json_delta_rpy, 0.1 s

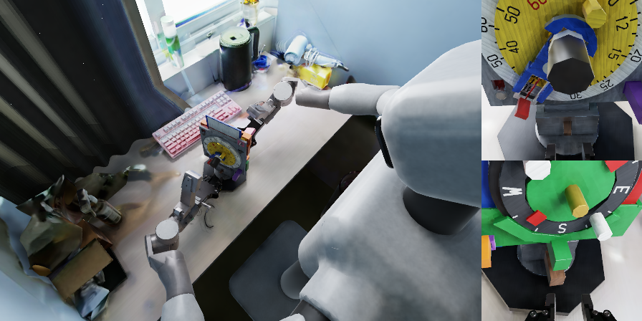R 468 -90 42, 3 86 -51, 99 5 14, 25. L 427 45 38, 26 -92 -30, -96 -27 0, 26. Camera 91 256 798, 37 -36 -85, -69 -72 0

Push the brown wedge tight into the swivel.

{"right": {"position": {"x": 0.2, "y": -1.5, "z": -0.2}, "grip": 0.37}, "left": {"position": {"x": -0.7, "y": 1.0, "z": 0.5}}}
